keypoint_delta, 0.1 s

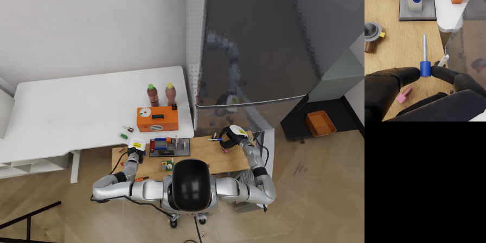R 210 1037 428, -69 72 4, 2 -3 100, 16, tips -19 106 185, -18 135 193, -18 101 111, -38 101 107, -57 105 101. L -240 1089 370, 5 100 9, 5 -9 99, 49, tips 10 90 194, 11 155 198, 12 102 112, 31 108 109, 50 113 101. Camera 1120, -1 89 46, 100 1 0

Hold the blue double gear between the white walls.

R500500500500499516500500484t500500500i500499500r500500500 L498507503500501495501501504t500500500i500499500
